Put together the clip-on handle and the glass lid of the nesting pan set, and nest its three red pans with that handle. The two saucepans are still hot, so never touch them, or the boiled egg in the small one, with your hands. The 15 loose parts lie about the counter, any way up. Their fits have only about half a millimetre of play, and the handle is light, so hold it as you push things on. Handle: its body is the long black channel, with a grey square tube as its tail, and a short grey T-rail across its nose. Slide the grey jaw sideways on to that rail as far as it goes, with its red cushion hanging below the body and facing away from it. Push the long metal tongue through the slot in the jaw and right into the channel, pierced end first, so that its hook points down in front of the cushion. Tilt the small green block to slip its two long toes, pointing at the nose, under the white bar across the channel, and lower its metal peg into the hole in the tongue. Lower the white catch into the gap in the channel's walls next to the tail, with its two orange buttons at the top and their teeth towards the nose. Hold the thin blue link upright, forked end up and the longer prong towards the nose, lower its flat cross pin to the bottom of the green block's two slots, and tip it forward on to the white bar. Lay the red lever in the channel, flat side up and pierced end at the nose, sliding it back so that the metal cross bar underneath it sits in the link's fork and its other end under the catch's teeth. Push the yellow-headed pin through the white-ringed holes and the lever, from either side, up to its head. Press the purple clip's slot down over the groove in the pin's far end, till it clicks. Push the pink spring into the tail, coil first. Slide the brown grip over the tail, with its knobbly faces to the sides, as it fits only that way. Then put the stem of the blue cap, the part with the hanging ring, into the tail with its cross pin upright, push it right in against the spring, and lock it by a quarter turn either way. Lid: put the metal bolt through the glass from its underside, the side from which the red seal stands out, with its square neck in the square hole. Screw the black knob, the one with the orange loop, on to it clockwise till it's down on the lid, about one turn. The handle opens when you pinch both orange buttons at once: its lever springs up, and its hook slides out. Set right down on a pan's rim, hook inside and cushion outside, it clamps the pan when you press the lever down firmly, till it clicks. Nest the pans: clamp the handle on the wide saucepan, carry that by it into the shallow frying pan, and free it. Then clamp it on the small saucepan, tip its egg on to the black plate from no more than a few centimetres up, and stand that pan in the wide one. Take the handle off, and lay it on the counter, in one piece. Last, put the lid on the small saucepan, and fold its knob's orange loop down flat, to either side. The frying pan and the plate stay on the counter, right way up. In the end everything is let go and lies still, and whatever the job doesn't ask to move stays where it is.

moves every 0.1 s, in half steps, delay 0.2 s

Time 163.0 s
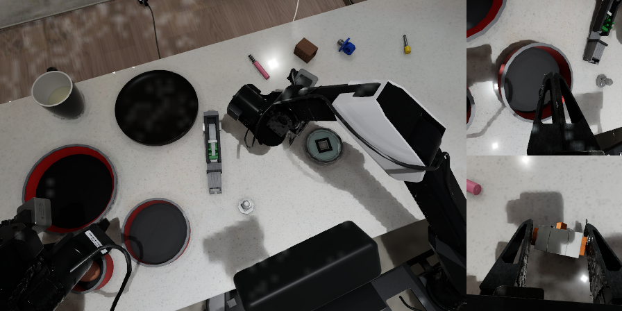C572 R536671339533570564583511445043 L447640266516575564583454533000

R497488501
R497488501
R497490501
R497490501
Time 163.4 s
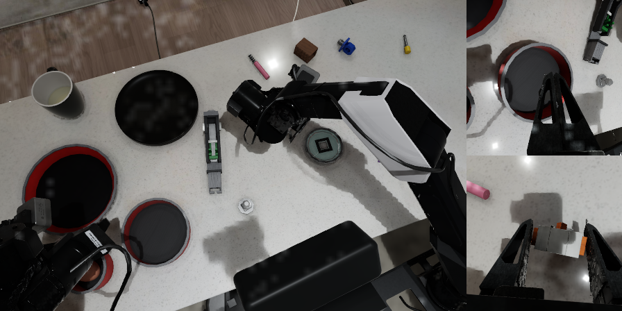C572 R535669339532570564583512445043 L447640266516575564583454533000

R497492501
R497494501
R497496501
hold
hold
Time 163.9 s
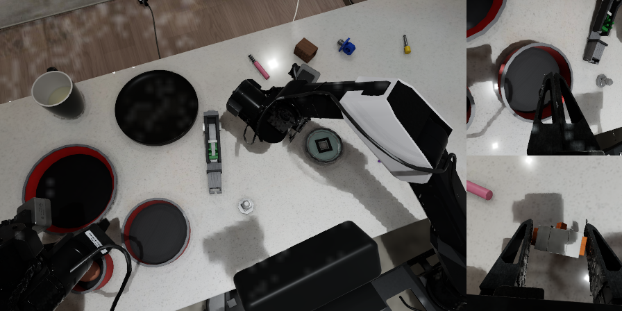C572 R535668339532570564582513445043 L447640266516575564583454533000

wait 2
R480486482499488497490
R459474464501476494490
R454468460502474495490
R453472457502474496490
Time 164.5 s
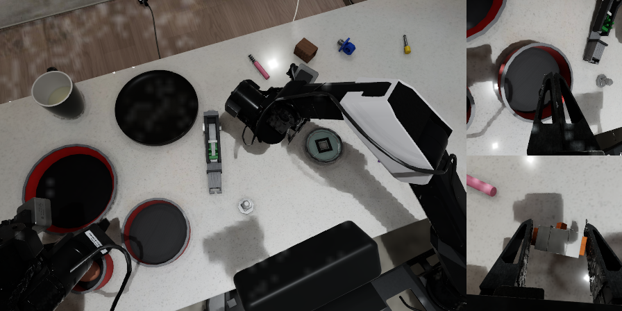C572 R531665337528569566586512451043 L447640266516575564583454533000

R452476456502472495490
R456480461503476497490
R453484459503476497490
R449486457505474494490
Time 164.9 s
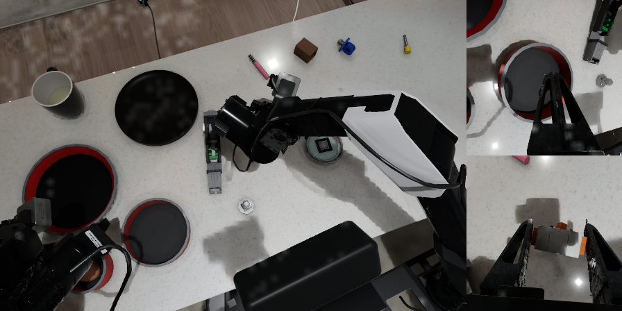C572 R521660328517567572594510469043 L447640266516575564583454533000

R454490460504478495490
R452494456504476495490
R448498455505474494490
R452500456504476495490
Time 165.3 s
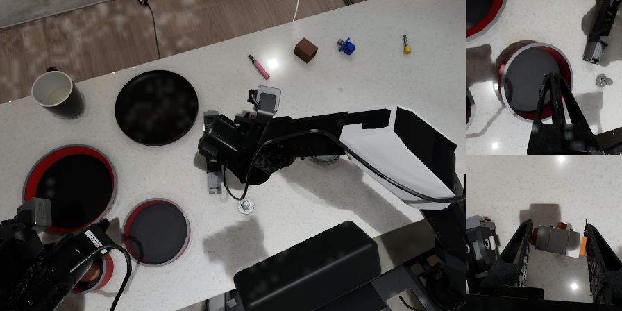C572 R513658322508565576598508482043 L447640266516575564583454533000

R452504455505476494490
R449506453506474492490
R451508454505478494490
R457512459504480495490
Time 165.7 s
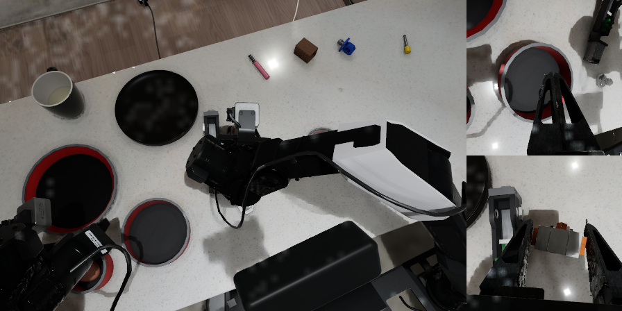C572 R501657312495562578600505502043 L447640266516575564583454533000

R463516466504482495490
R467516470504484495490
R472514474504488495490
R479512479503490497490
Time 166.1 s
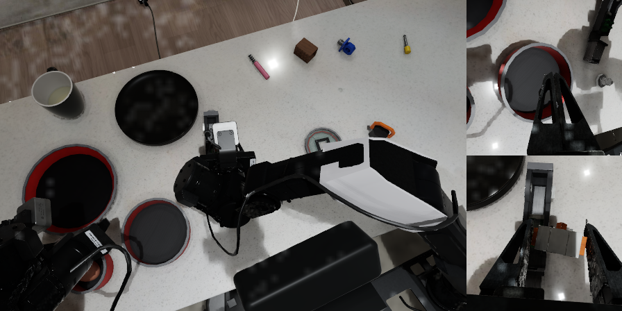C572 R495658307488560579599503513043 L447640266516575564583454533000

R485510485503492497490
R492512490
R493516492502496496490
R493518492
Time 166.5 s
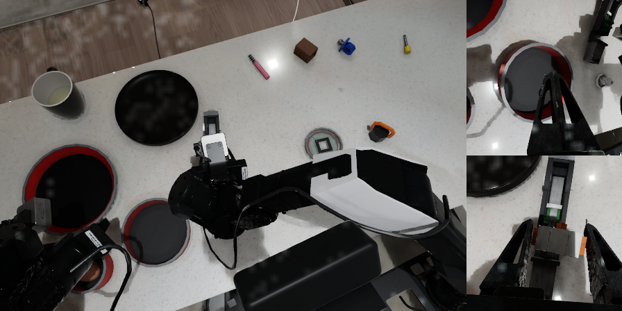C572 R491659304485559580598502517043 L447640266516575564583454533000

R493518492501496498490
R493516492
R496514494501496498490
R498510495
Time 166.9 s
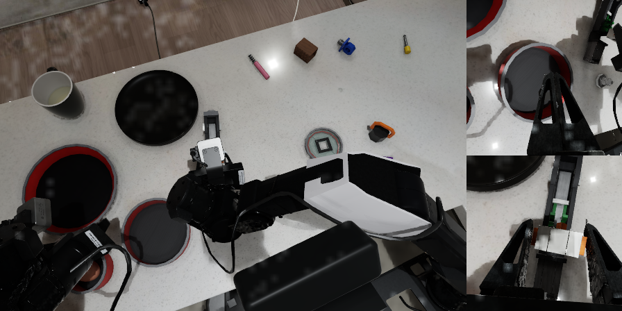C572 R490661303483558580598502519043 L447640266516575564583454533000

R501508498
R501504498
R501504498
R501504498
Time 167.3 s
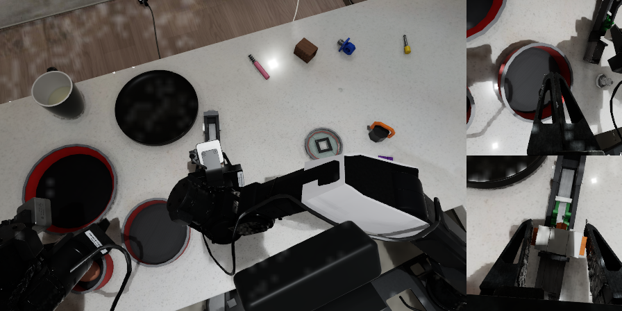C572 R489662302483558580598501520043 L447640266516575564583454533000

R501504498
R501504498
hold
hold
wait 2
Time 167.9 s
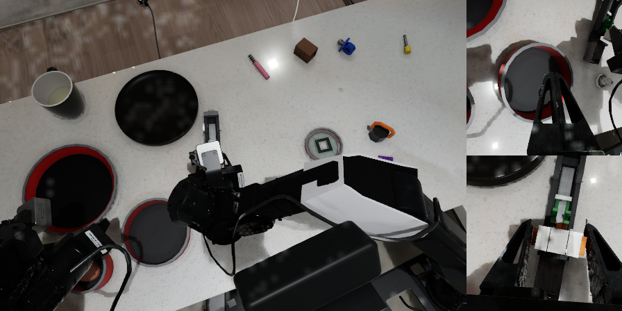C572 R489663302483558580598500520043 L447640266516575564583454533000

R500504504
R499510508
R500512511500502500490
R502510510
R502504510
R501502507
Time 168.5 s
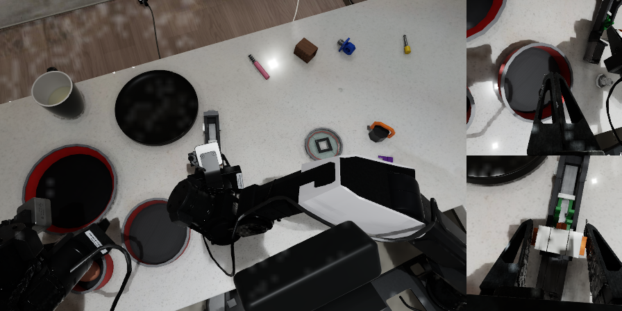C572 R489664302483558580598500521043 L447640266516575564583454533000

R501500507
R502500505
R502500505
R502500505
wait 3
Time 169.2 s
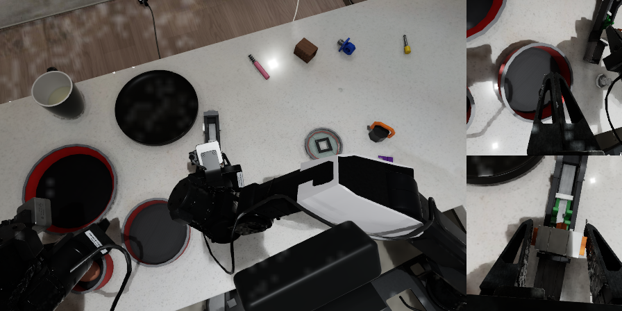C572 R489665303483558580598500520043 L447640266516575564583454533000

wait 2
R498502499499502502490
R498506499
R500510500
R501510494
R500508491
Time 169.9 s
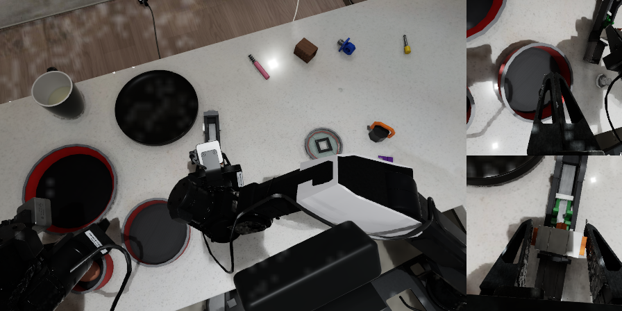C572 R489665303483558580598501520043 L447640266516575564583454533000

R499508493
R502510496
R501512498
R502512501
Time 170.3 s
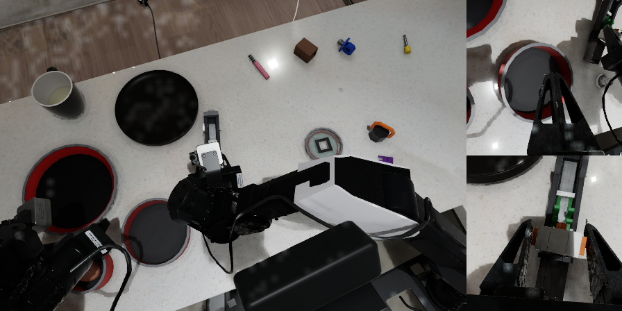C572 R489666303484558580598501519043 L447640266516575564583454533000

R500508500
R503508499
R503508499
R503508499
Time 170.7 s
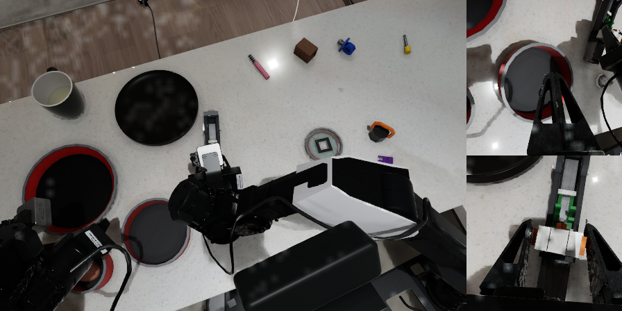C572 R489667303483558580598503519043 L447640266516575564583454533000

R503508499
R503508499
R503506499
R503506499
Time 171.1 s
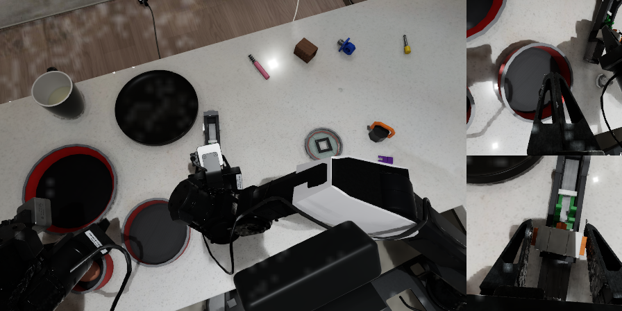C572 R489667303483558580598503519043 L447640266516575564583454533000

R503506499
R503506499
R500500500500500500490
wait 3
R502498496501500498490
R503496493500498496490
R504500495
R503506497
R501508498
R497502503
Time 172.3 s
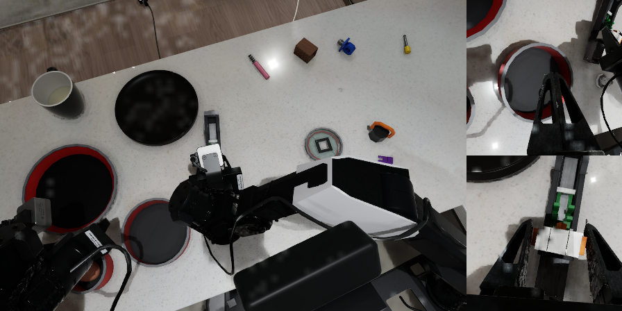C572 R490669302484558580598499520043 L447640266516575564583454533000

R495494502
R495494502
R496494500
R496494500
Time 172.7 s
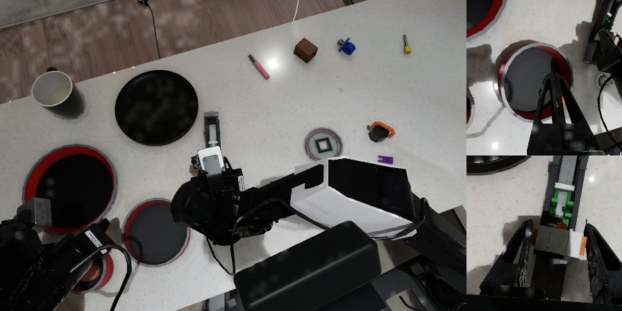C572 R490669302484558580598499520043 L447640266516575564583454533000

R495494502
R496494500
R497494501
R497496501
R497496501
R499496502
R499496502
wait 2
R498494504
R498490505
R498490505501502503490
R498492504
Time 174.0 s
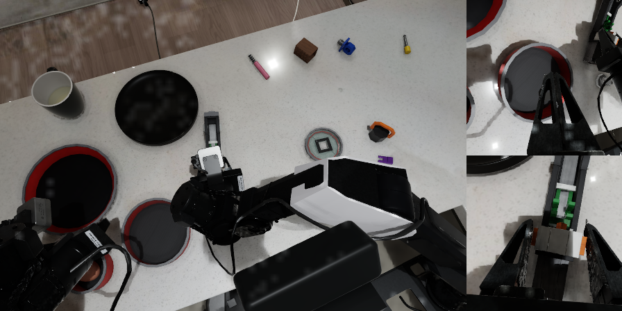C572 R490669302484558580598500520043 L447640266516575564583454533000

R499500502
R502506501500500500490
R501508503
R501510503
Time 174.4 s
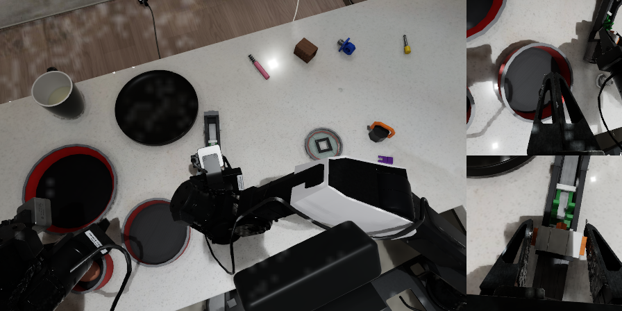C572 R489669303483558580598501520043 L447640266516575564583454533000

R501514503
R502518501
R502522501
R502526501
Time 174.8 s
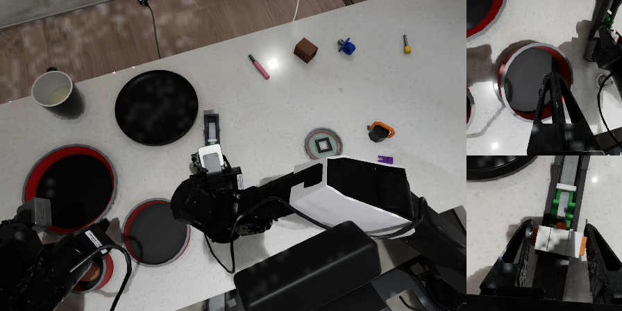C572 R489669303483557580598503519043 L447640266516575564583454533000

R504526500
R505524498498498495490
R505524498496498494490
R506524496496498494490
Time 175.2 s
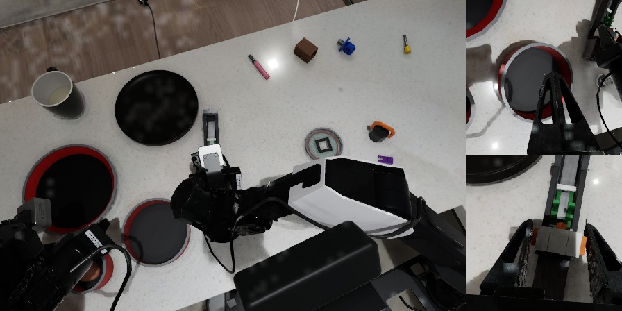C572 R488669304482556581598504519043 L447640266516575564583454533000

R508524497497498492490
R500500500500500500490
hold
hold
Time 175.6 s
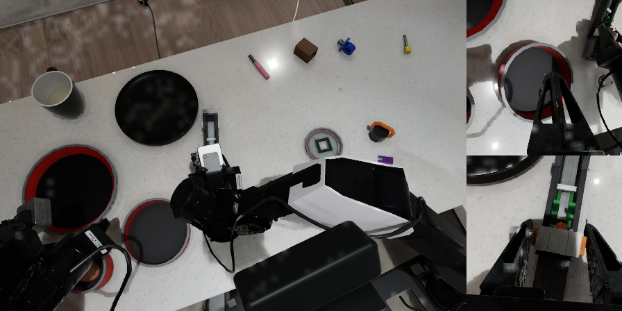C572 R488669304482557581598504519043 L447640266516575564583454533000

hold
R501500503500502496490
R500496504499504493490
R498502504499502493490
R497502503
R499502502
R501500503501502498490
